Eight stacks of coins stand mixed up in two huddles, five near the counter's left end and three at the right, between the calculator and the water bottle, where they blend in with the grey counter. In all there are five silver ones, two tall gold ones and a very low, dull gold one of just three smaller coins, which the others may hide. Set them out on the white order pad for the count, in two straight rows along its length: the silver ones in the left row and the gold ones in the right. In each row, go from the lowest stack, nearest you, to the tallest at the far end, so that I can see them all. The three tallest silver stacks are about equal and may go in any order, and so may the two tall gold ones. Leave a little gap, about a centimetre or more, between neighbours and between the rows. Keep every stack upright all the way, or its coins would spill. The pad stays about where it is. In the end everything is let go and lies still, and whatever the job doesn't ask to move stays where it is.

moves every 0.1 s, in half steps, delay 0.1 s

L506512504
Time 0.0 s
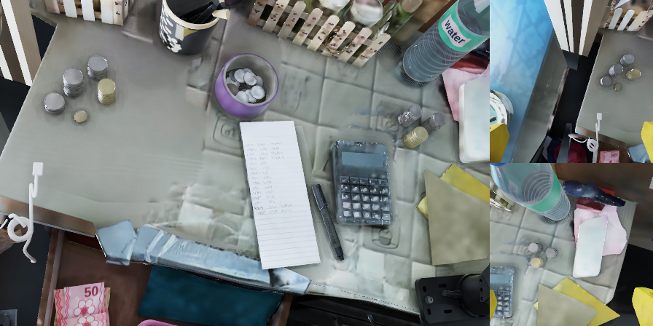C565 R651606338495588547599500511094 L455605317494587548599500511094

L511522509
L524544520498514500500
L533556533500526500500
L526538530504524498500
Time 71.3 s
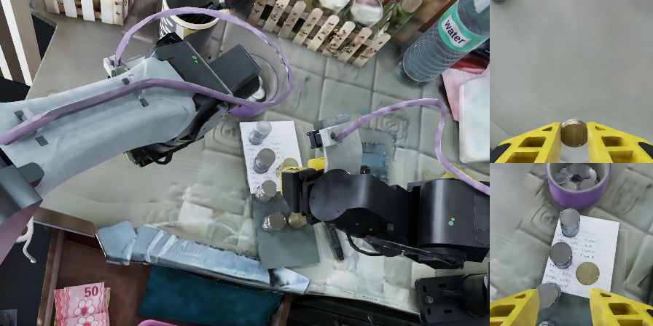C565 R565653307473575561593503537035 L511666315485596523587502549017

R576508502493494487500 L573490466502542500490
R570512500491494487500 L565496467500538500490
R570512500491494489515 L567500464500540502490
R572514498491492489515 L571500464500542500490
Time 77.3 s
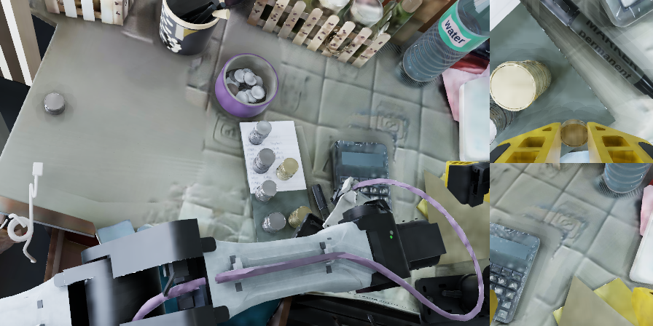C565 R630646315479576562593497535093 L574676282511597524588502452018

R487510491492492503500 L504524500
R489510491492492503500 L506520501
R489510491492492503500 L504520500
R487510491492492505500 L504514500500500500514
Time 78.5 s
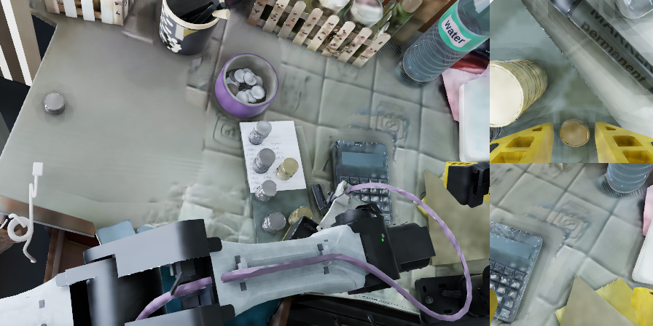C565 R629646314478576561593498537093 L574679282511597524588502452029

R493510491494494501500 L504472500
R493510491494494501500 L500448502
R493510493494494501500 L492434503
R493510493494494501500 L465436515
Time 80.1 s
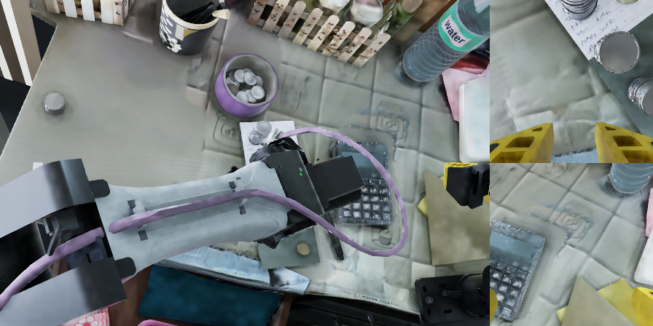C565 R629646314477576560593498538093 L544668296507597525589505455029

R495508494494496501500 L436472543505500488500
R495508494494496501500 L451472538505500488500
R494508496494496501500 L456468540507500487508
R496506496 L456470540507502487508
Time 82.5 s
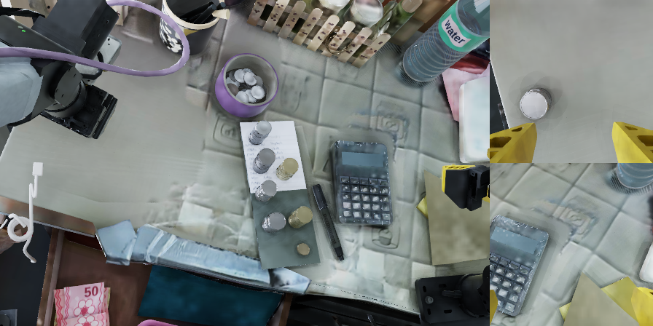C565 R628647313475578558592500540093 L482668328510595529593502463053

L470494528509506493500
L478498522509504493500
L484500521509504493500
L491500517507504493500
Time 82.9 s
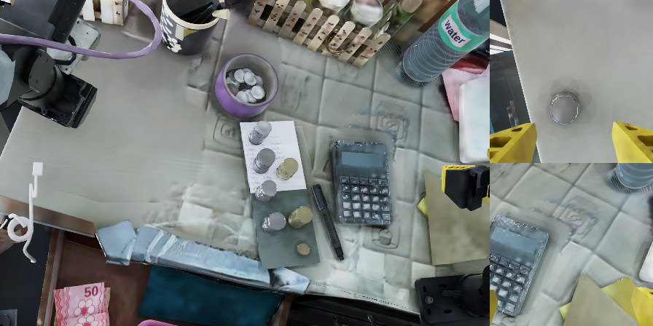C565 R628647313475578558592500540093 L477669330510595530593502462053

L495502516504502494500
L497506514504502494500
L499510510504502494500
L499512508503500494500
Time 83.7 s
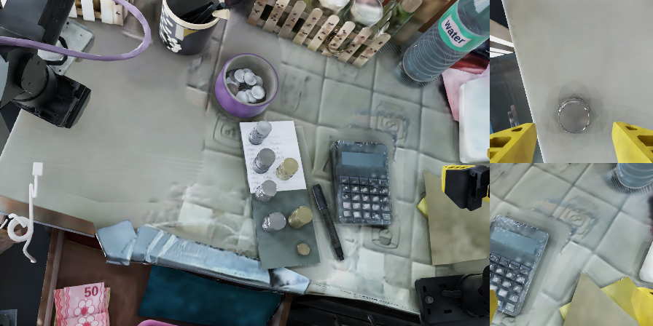C565 R628647313475578558592500540093 L476672331511594531592502461053

L501498508503500494500
L501496508
L501496508
L501496508
L501496508
L501496508
L501496508
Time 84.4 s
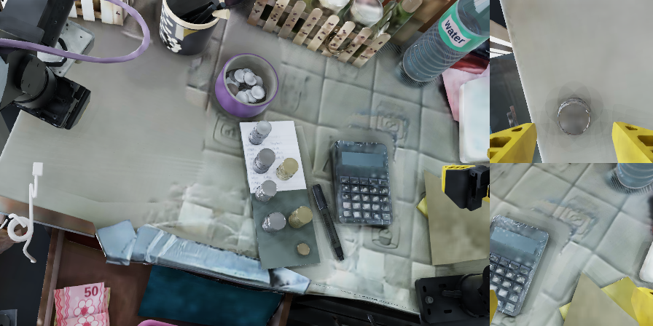C565 R628647313475578558592500540093 L476672331512594531592501461054

L501496508
L503496506
L504496504
L502498504
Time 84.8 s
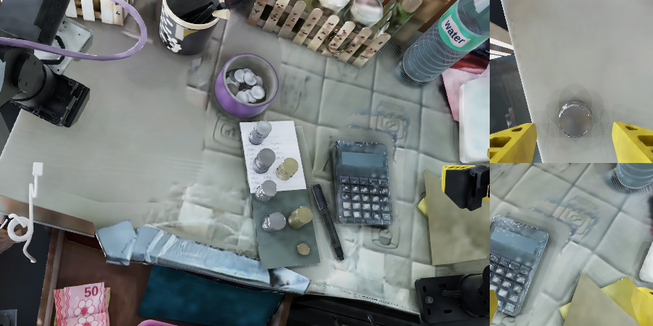C565 R628647313475578558592500540093 L476672332514594532592500461054

L502498502
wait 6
L501504506
L503512510
L503522510
L503526508
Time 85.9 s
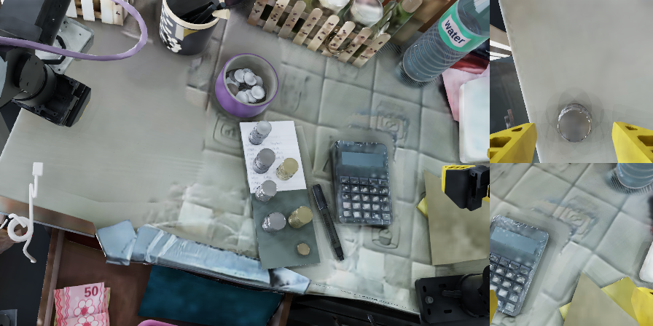C565 R628647313475578558592500540093 L477674333514594531592500461054

L501526506
L500530500
L498528496
L499524494
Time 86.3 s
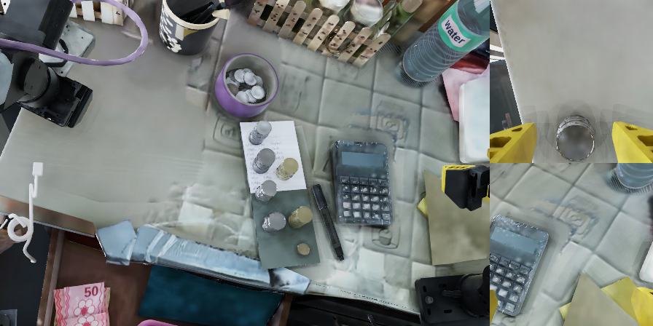C565 R628647313475578558592500540093 L477678333514594532592500461054

L498514496502500500460
L498508496502500500460
L498506496500500500465
L498506496500500502475
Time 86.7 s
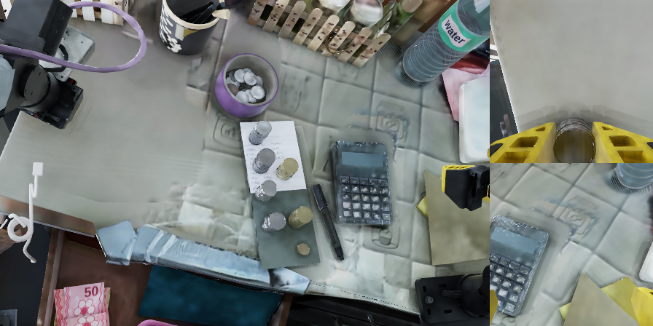C565 R628647313475578558592500540093 L477679334514593533592500461025

L498506496500500502475
L498506496500500502475
L498506496
L498506496
L499492494
L497476494
L507448487
L516418481498498500490
L538406475502496500490
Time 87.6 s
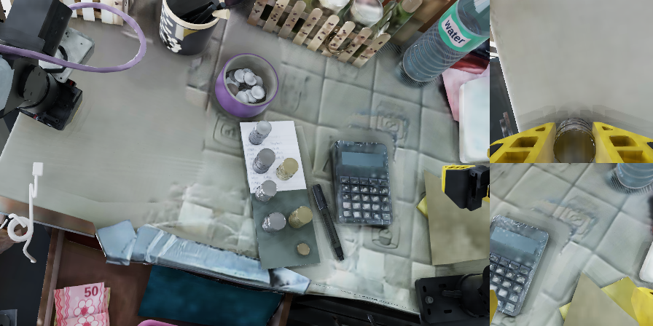C565 R628647313475578558592500540093 L477677331514594530592499460025

L559406473504492498490
L559426465502490500490
L558452457500488500490
L556462457500484500490
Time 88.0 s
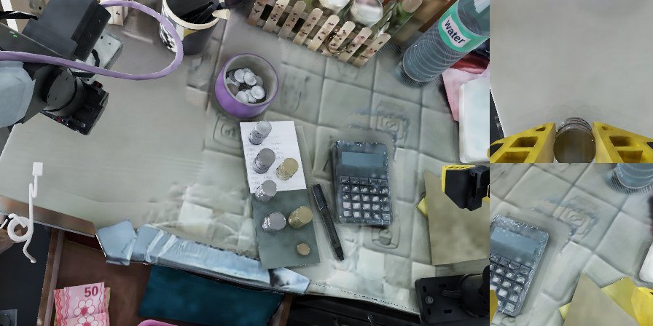C565 R628647313475578558592500540093 L488668326514594531591500459025

L562466457504484500490
L542466474504484498490
L544466478506482499490
L550464478506482499490
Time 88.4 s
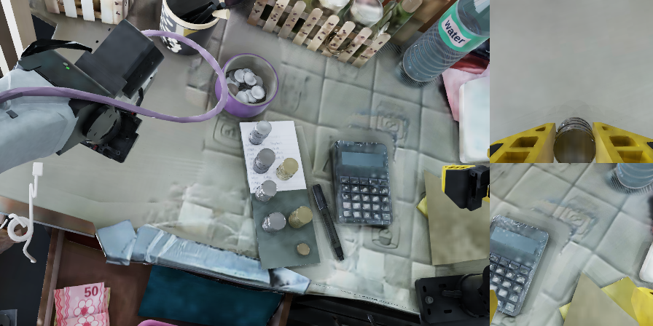C565 R628647313475578558592500540093 L499668318512595530592500461025

L564464473508482499490
L552470478506486499490
L546480478504482500490
L546486476502482502490
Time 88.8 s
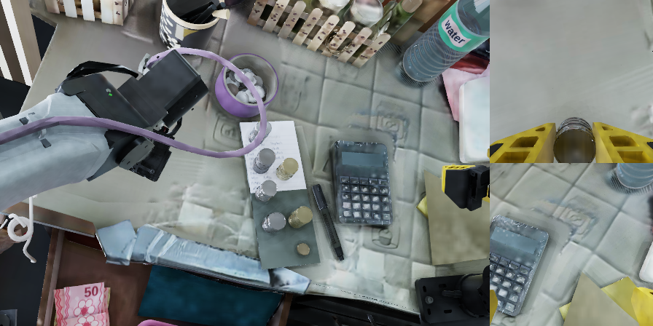C565 R628647313475578558592500540093 L508665313513594532593499463025

L559486469504482502490
L548484476504486500490
L546482478504484500490
L548484476504482502490
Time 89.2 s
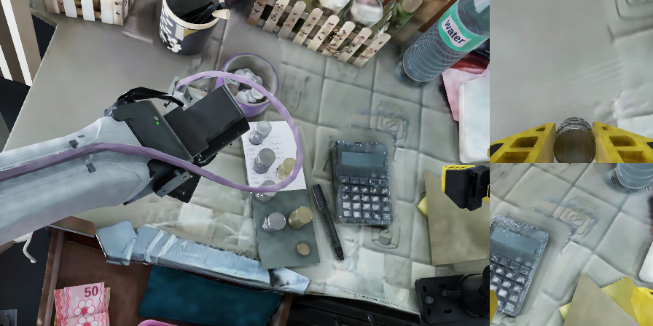C565 R628647313475578558592500540093 L518665307512594532594499465025

L561484469504482502490
L546484474504486502490
L542484474504484502490
L544484474504482504490
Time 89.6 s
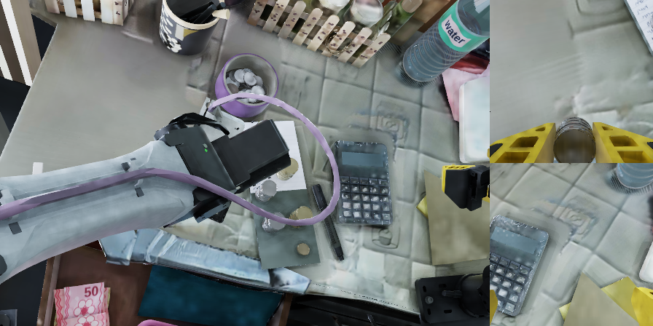C565 R628647313475578558592500540093 L529665301511594532595500469025

L559484469506482504490
L544486474504486502490
L540486473504486504490
L540486473504484504490
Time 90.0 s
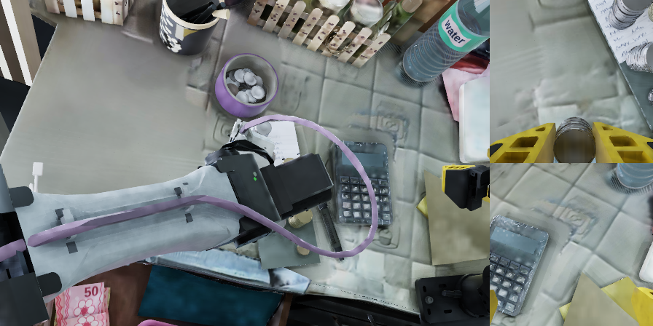C565 R628647313475578558592500540093 L538665295511594532596499470025

L557486469506484504490
L541488471506488504490
L537490469504488504490
L539490471505486506490
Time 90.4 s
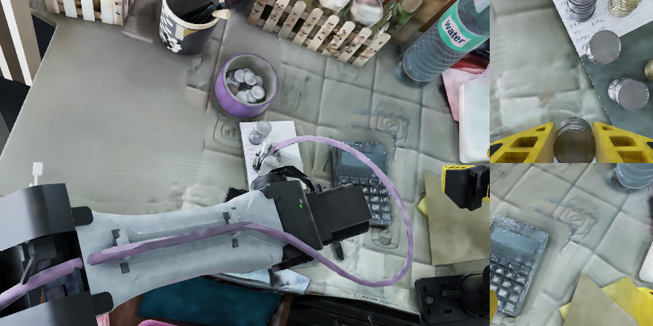C565 R628647313475578558592500540093 L548666289510594533596499473025

L544488478505486506490
L544496474505488506490
L533502471505490506490
L524504478505488506490
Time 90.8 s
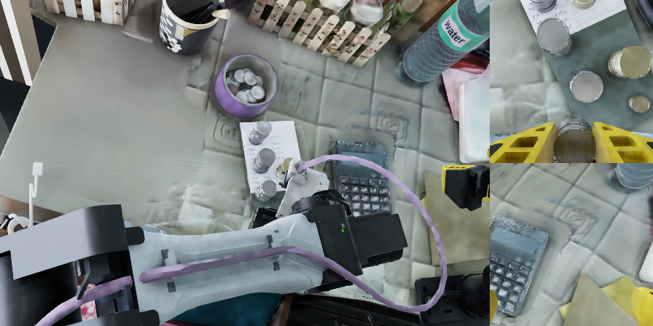C565 R628647313475578558592500540093 L558667284510594533597499476025

L515508487505490506490
L509508493505490506490
L504506498505492506490
L502502500508494505490
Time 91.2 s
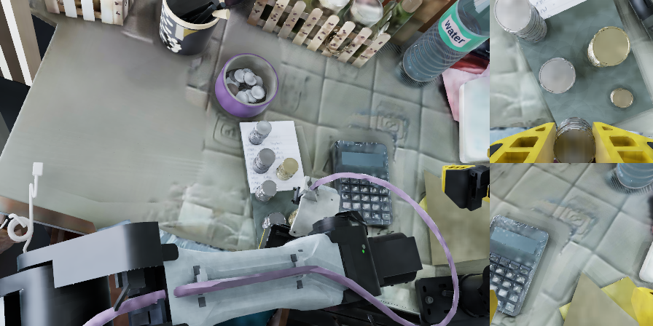C565 R628647313475578558592500540093 L562670281508594533598500478025

L500500502508494505490
L496502504508494505490
L497504506508496503490
L497502506508496503490
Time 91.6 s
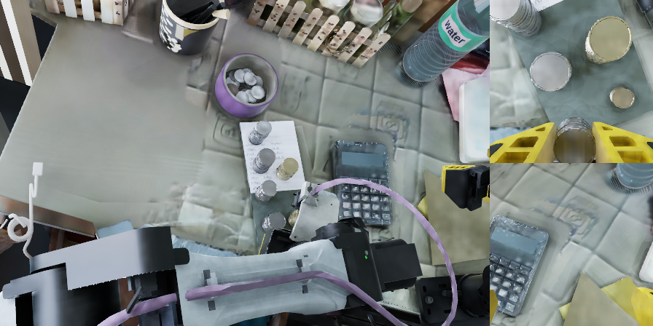C565 R628647313475578558592500540093 L563672281507594533598501479025

L496504506506496503490
L492506505506496504490
L490508505506496504490
L488506505505496506490
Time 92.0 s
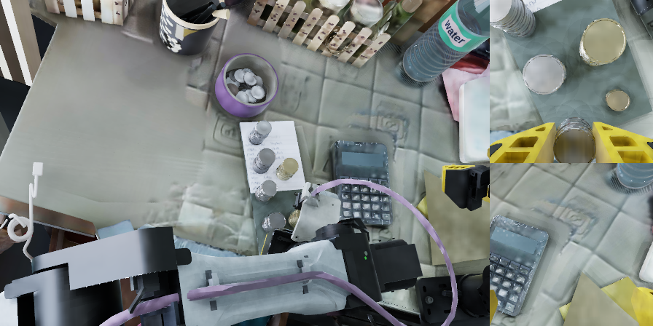C565 R628647313475578558592500540093 L564673281508594533598499479026

L488504505505496506490
L490500505505496506490
L490500505505496506490
L490498505506496504490
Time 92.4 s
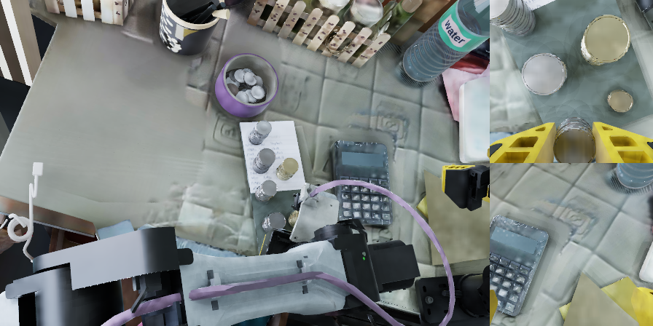C565 R628647313475578558592500540093 L563674281508594533598500479026

L490496505506496504490
L490496505506496504490
L490496505506496504490
L490496505506496504490
L490496505506496504490
L488496505505496506490
L488496505505496506490
L488496503505498506490
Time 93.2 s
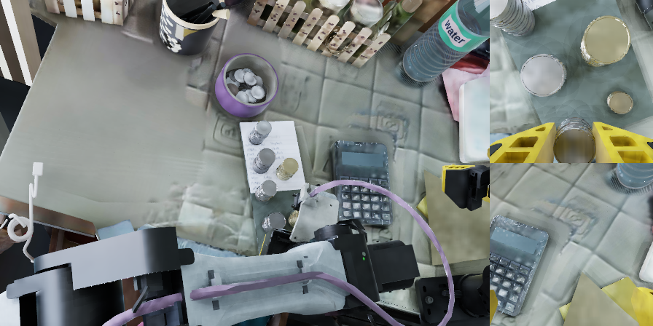C565 R628647313475578558592500540093 L563674281508594534598499480026

L490496503506498504490
L490496503506498504490
L490496503504498504490
L490496503504498504490
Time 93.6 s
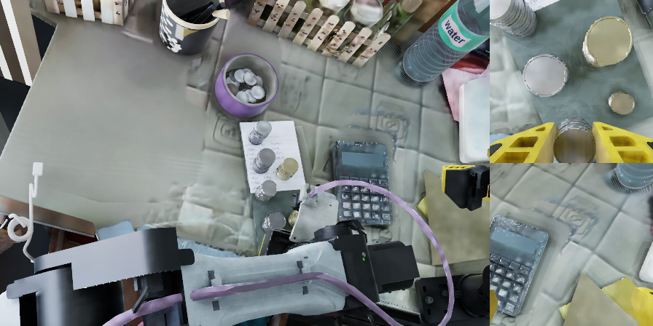C565 R628647313475578558592500540093 L563674281507594534598500480026

L490496503504498504490
L492496503504498504490
L492496503504498504490
L492496503504498504490
L492496503504498504490
L492496503504498504490
L492496503504498504490
L494496501
L496496500
hold
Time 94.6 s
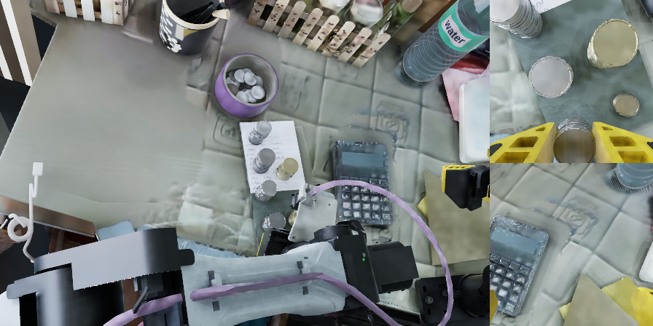C565 R628647313475578558592500540093 L562674281506593536598501480026

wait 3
L498504502
L496512502
L496520502
L494528501
L500524502
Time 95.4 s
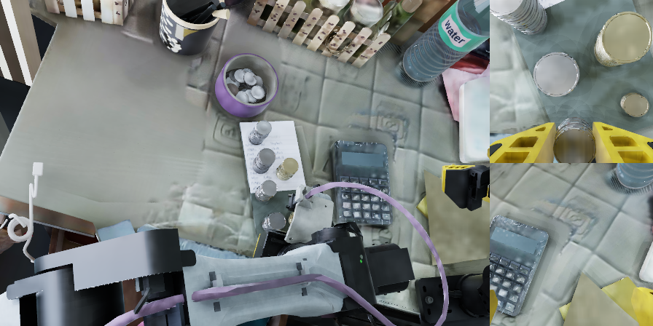C565 R628647313475578558592500540093 L561676281504593536598503480026

L502520502
L504516502500500498514
L502514502500500500513
L500512502500500500512
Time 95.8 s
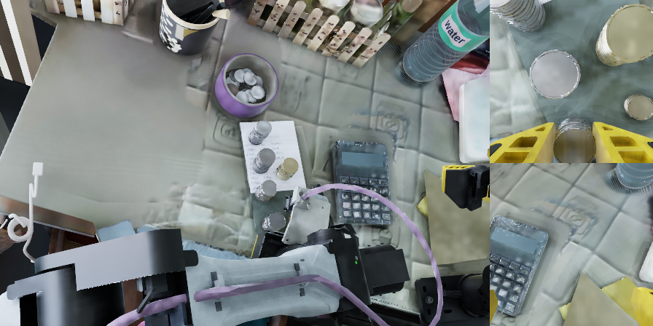C565 R628647313475578558592500540093 L561677281505593536598502480037

L500512502
L500512500
L498512500
L498512500
L498512500
L498500500
L498486500
L498458500
L500430500
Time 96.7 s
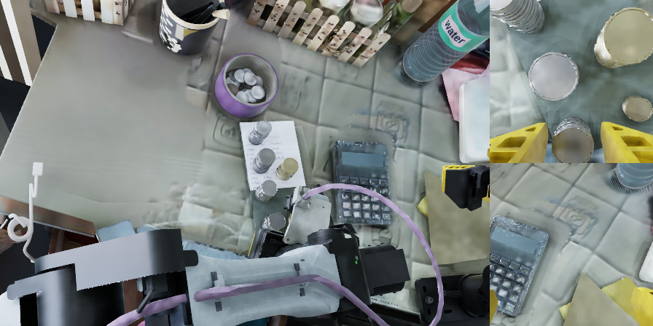C565 R628647313475578558592500540093 L562674282505593536598502481037

L481414506
L457410512
L430418518
L416426525
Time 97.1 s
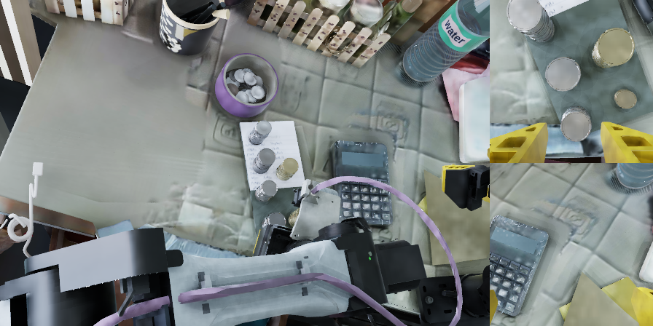C565 R628647313475578558592500540093 L559665282505593537598502481037

L409440532
L440462525
L444470521498504498519
L438474521498506498519
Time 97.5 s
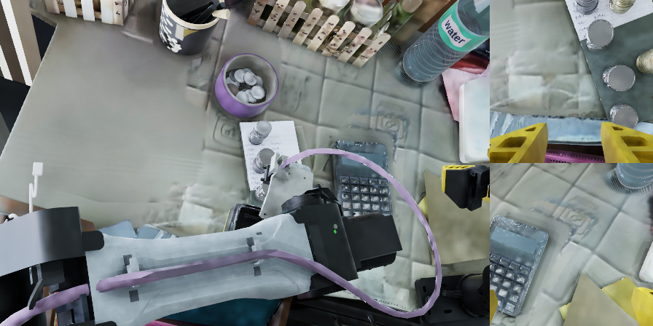C565 R628647313475578558592500540093 L547659286503593537598504482046

L420472525498506498510
L446466521499504492500
L452466522499506490519
L446472519499506490519
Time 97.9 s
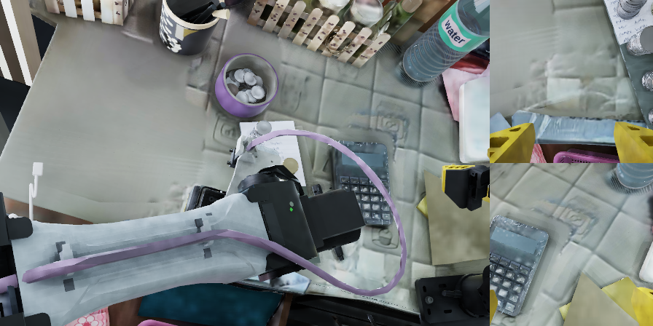C565 R628647313475578558592500540093 L535656290502593537598505482065

L426476524497506494510
L448476518497506494500
L454472516497506492520
L447478514497508492520
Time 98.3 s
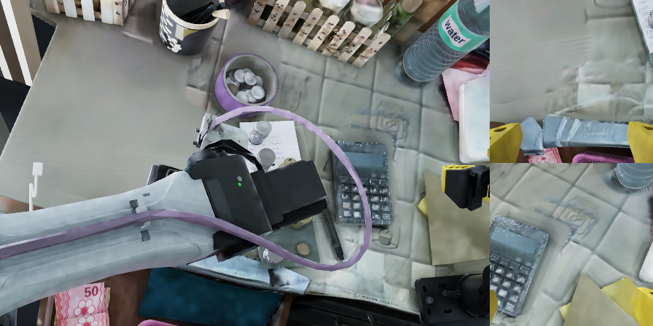C565 R628647313475578558592500540093 L525653294502593538598505483084

L439482515495506494510
L440478517497506494500
L455478514497508492500
L457486506497510494500
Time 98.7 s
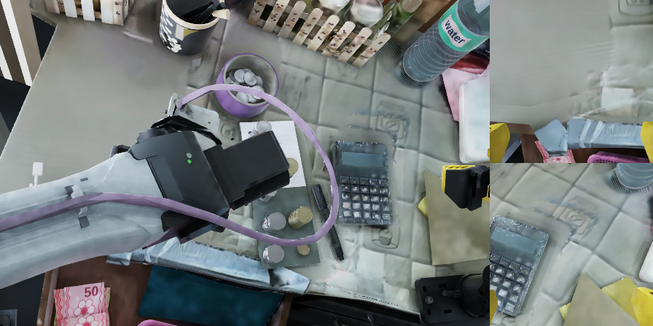C565 R628647313475578558592500540093 L514651297502593538599505484093

L472490504497508494500
L480488502497508494500
L484490503497508494500
L482492502497506494500
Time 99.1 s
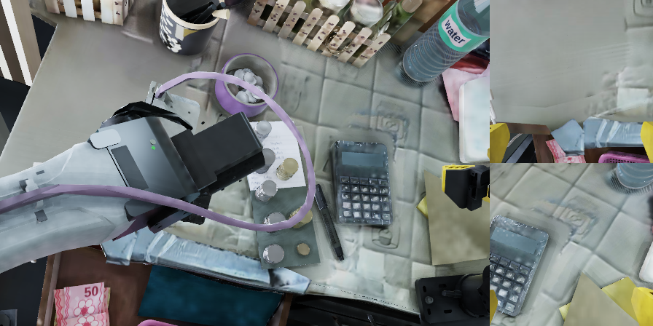C565 R628647313475578558592500540093 L509650299502593537598505482093

L482492500497506494500
L486492499497506492500
L486492499497506494500
L484492499497506494500
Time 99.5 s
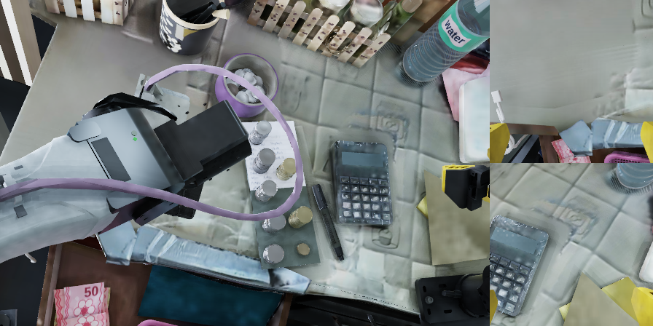C565 R628647313475578558592500540093 L506649300502593537598505482093

L488492499497506494500
L490494495497504494500
L497496494497504494500
L497498492495504494500
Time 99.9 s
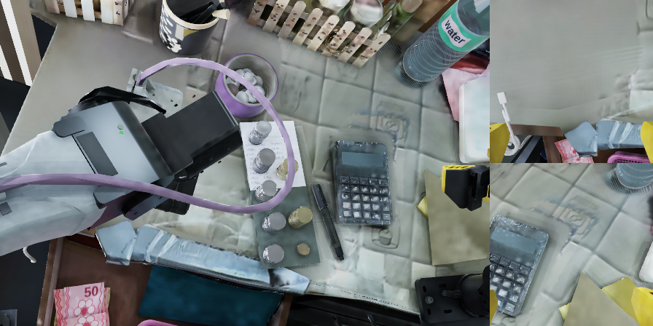C565 R628647313475578558592500540093 L505648300502593537598505482093

L499498492495504494500
L499498492497504494500
L499498494497504494500
L499498494497504494500
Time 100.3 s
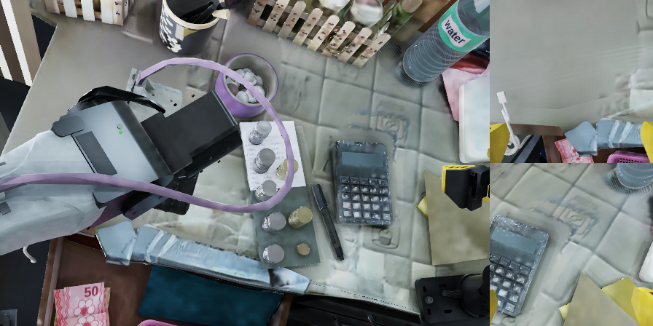C565 R628647313475578558592500540093 L505649300502593537598505482093

L499496494497504494500
L499496494497504494500
L499496494497504494500
L499496494497504494500
L499496494497504494500
L501496494499504494500
L502498496
hold
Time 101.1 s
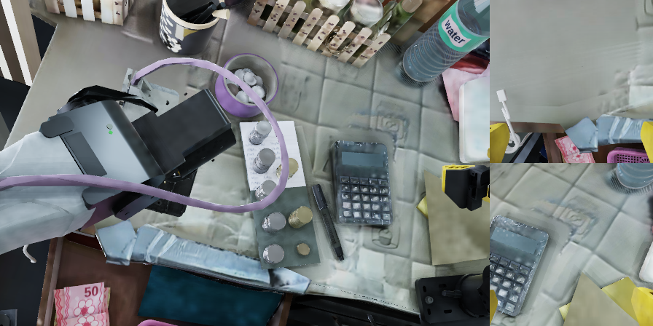C565 R628647313475578558592500540093 L504648299505593536598503480093

L504500500
L504500502
L504500502
L504500502
L504500502
L504500502
L504498502
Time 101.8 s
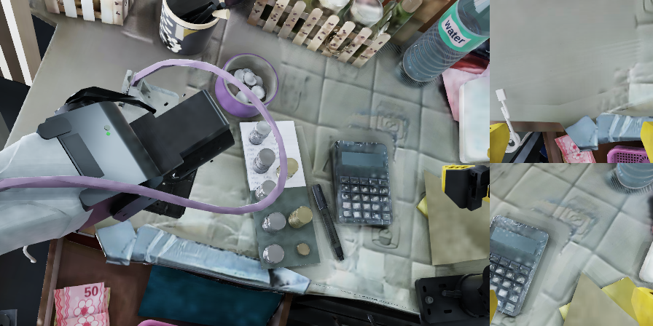C565 R628647313475578558592500540093 L504648299505593535598503480093

L504498502
L504498502
L504498502
L504498502
L504498502
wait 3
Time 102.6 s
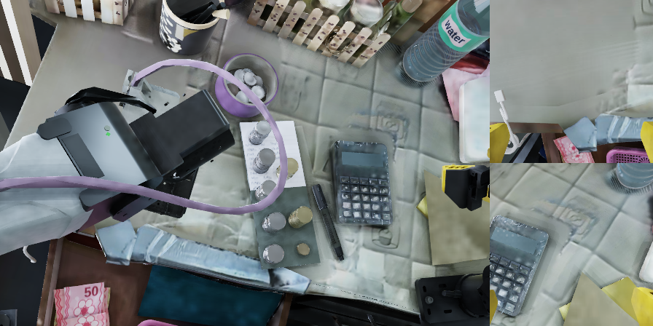C565 R628647313475578558592500540093 L505648299506593536598502480093

hold
hold
hold
hold
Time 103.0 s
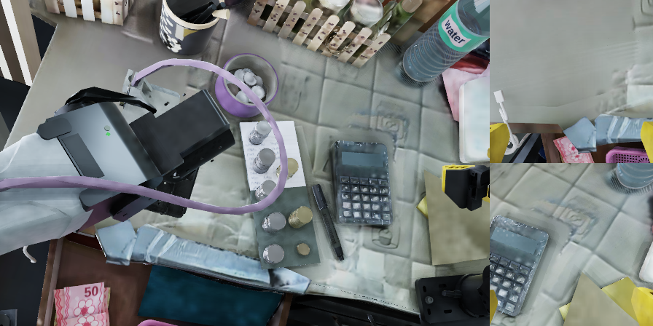C565 R628647313475578558592500540093 L505648299506593536598502480093

hold
hold
hold
hold
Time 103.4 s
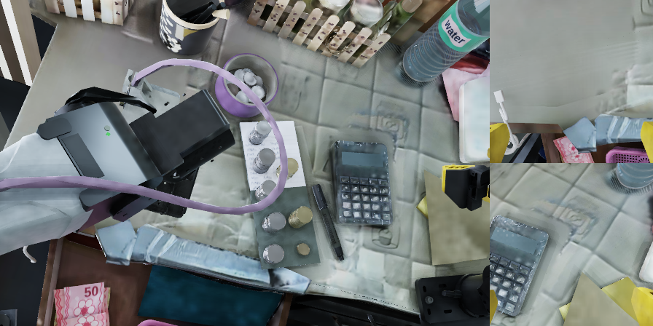C565 R628647313475578558592500540093 L505648299506593536598502480093

done
